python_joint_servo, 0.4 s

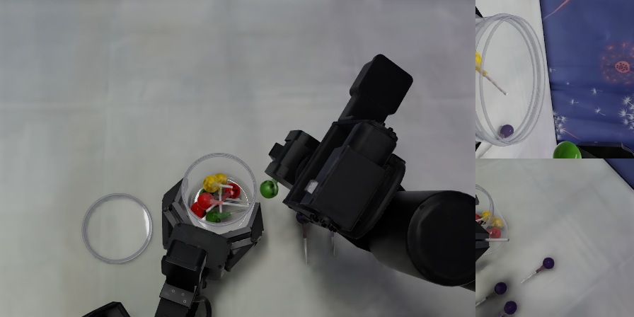R joints -33 -43 64 -129 -123 -17 -83, 351 -60 162, 30 19 -94, -52 -79 -32, 3. L joints -1 29 -62 -86 18 -22 34, 358 18 51, 91 -37 -18, -37 -93 0, 99. Camera 157 8 862, 29 -1 -96, -5 -100 0
right.servo_j([-0.570, -0.744, 1.116, -2.260, -2.149, -0.294, -1.450])
right.gripper.move(0.003)
left.servo_j([-0.026, 0.513, -1.077, -1.507, 0.314, -0.378, 0.600])
left.gripper.move(0.099)

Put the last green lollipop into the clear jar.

right.servo_j([-0.701, -0.626, 1.250, -2.187, -2.059, -0.090, -1.452])
right.gripper.move(0.000)
left.gripper.move(0.079)
